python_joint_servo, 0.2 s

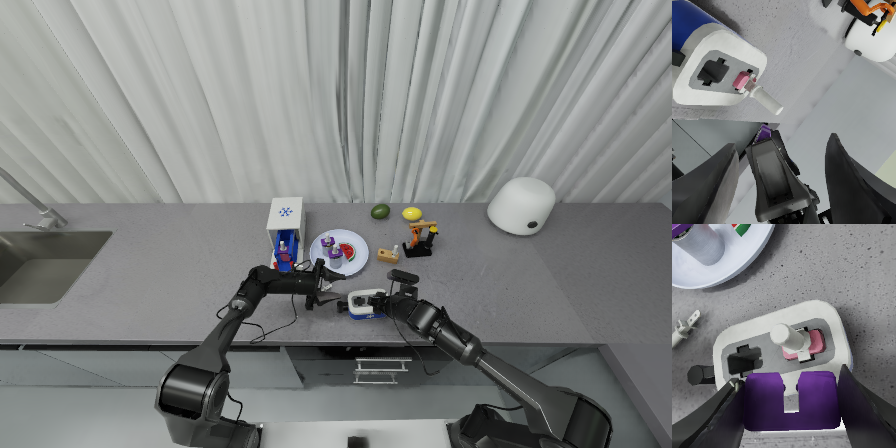R joints 43 73 -60 -20 45 66, 280 -95 128, 57 22 -79, -10 -94 -34, 49. L joints -12 90 -68 -73 62 -22, 313 32 168, 14 -90 -41, 55 -27 79, 49. Camera -64 31 822, 69 0 -73, -2 -100 -2
right.servo_j([0.750, 1.281, -1.050, -0.345, 0.793, 1.146])
right.gripper.move(0.049)
left.servo_j([-0.203, 1.566, -1.179, -1.268, 1.083, -0.387])
left.gripper.move(0.049)

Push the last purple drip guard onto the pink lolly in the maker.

right.gripper.move(0.007)
left.gripper.move(0.050)
